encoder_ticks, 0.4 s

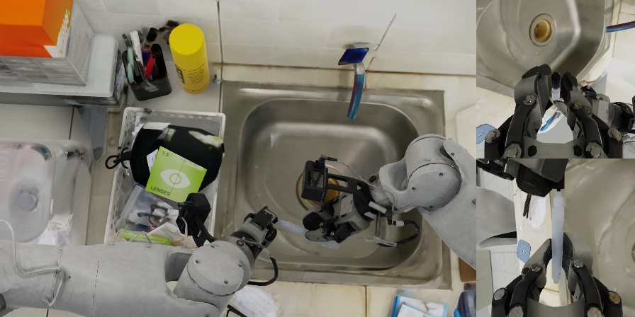R joints -22 -39 13 -83 19 -45 71, 355 -131 102, -32 71 -62, 81 -14 -57, 13. L joints 7 -66 12 -115 -113 13 59, 377 -52 122, 51 -38 -77, 66 -40 64, 12. Camera 235 -3 1118, 24 0 -97, 1 -100 0
1799,1604,2196,1104,2263,1538,2855,13,2128,1301,2179,737,767,2193,2717,12

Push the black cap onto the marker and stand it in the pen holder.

1805,1588,2193,1109,2261,1550,2852,0,2131,1292,2179,741,768,2189,2722,0
